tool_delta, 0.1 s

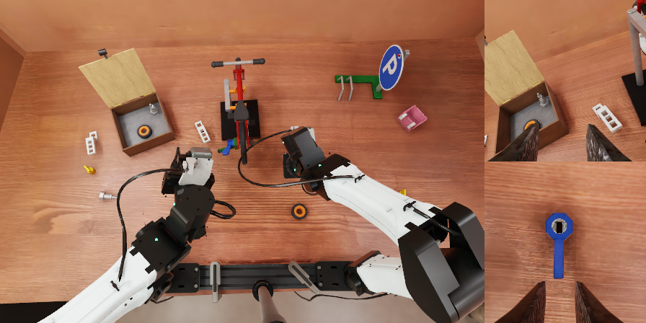R 140 739 250, -1 89 46, 100 -2 5, 22. L -142 582 214, -17 26 95, 91 41 5, 34. Camera 786, -2 95 32, 100 2 0

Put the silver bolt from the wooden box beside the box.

R508498484501503500501 L481499572474480520499
